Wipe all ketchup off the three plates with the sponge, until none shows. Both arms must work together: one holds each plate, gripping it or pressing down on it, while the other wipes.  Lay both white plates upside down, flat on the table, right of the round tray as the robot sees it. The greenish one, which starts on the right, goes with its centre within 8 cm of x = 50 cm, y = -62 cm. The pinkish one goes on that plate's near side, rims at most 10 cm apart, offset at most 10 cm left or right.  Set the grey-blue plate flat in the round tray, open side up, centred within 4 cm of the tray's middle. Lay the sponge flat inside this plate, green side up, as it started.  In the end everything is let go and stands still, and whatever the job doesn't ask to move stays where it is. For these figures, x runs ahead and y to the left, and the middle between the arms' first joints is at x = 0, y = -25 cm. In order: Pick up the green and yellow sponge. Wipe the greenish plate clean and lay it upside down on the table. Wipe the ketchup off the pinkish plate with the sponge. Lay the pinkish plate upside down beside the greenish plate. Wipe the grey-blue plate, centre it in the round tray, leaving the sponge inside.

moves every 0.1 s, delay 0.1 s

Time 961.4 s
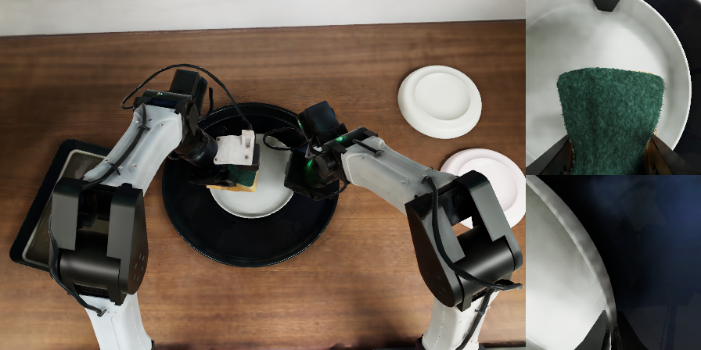C568 R507720329463592511590539480005 L478705331544589495493498400045

R499502498 L502498503
R499502499 L501498502
R499502499
R499502499
R499502500
hold
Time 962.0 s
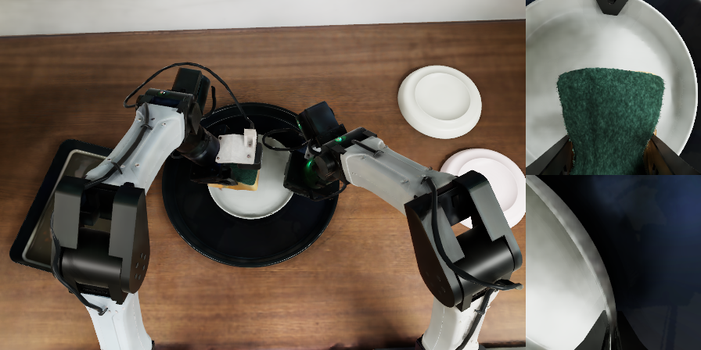C568 R507720329462592511590539479005 L478705331544590496493499400045

hold
hold
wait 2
R501499502 L504506501
R501499502 L508512502500498500500
R500499502 L513523500499496500500
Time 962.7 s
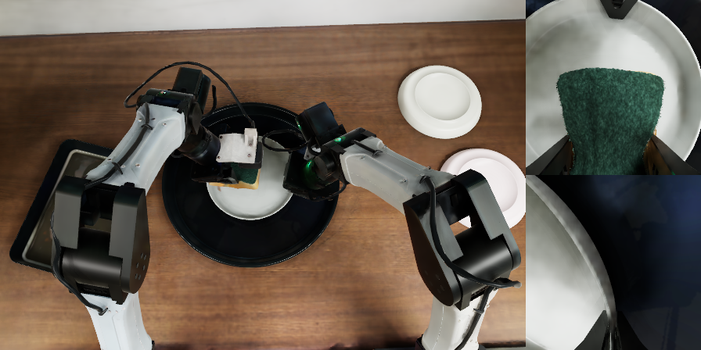C568 R507721328462592510590539479005 L480705333545589499493503400045

R500499502 L515533495497494501500
R500499502 L508538487493494501500
R500499502 L500538482491495502500
R500499502 L493529488493500502500
R500499502 L491522494494505502500
